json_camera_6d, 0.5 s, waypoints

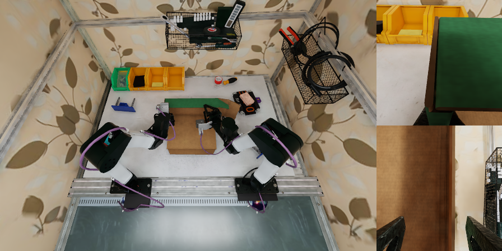R 91 -83 821, -50 -73 47, -5 -52 -85, 54. L -122 -79 878, 2 -65 76, 100 -1 -3, 8. Camera 840, -4 -48 -87
{"right": {"position": [0.091, -0.083, 0.821], "rotation": [-0.866, 0.447, -0.223, -0.050, -0.522, -0.851], "gripper": 0.054}, "left": {"position": [-0.122, -0.079, 0.878], "rotation": [-0.025, -0.757, -0.652, 0.999, -0.007, -0.031], "gripper": 0.008}}

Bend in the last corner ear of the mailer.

{"right": {"position": [0.134, -0.094, 0.818], "rotation": [-0.894, 0.351, -0.278, 0.025, -0.581, -0.813], "gripper": 0.036}, "left": {"position": [-0.123, -0.077, 0.879], "rotation": [-0.022, -0.760, -0.649, 1.000, -0.002, -0.031], "gripper": 0.000}}
